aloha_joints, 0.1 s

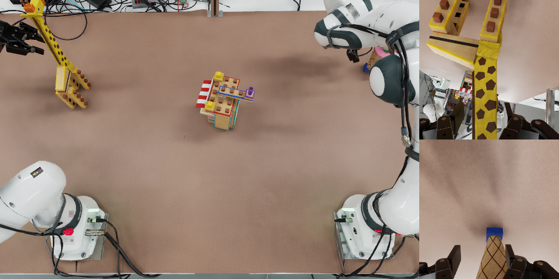R joints 20 42 -18 -89 -24 113 -57, 648 -593 99, -17 -59 -79, 97 -25 -1, 63. L joints 45 39 -19 -81 -37 81 -65, 582 647 248, -8 -87 -48, 98 2 -20, 57. Camera -89 23 1038, 35 1 -94, 0 -100 -1
[0.793, 0.675, -0.335, -1.413, -0.639, 1.410, -1.128, 0.64, 0.345, 0.736, -0.308, -1.549, -0.426, 1.975, -0.990, 0.71]

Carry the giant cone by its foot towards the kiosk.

[0.797, 0.705, -0.332, -1.364, -0.635, 1.366, -1.157, 0.64, 0.358, 0.829, -0.337, -1.461, -0.470, 1.936, -0.965, 0.70]
